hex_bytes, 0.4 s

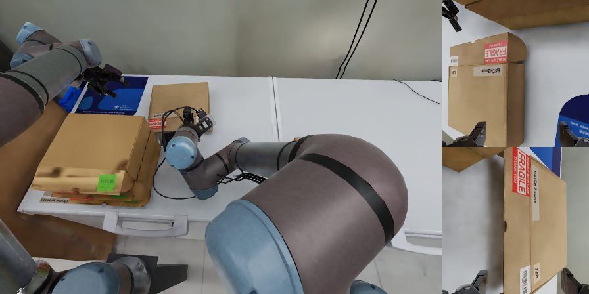R -127 641 470, -5 64 76, -4 -77 64, 88. L -421 600 619, 58 81 4, -81 59 -5, 88. Camera 750, -2 87 50, 100 2 0

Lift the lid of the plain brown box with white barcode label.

8007619C1800800800000800800800800800800000
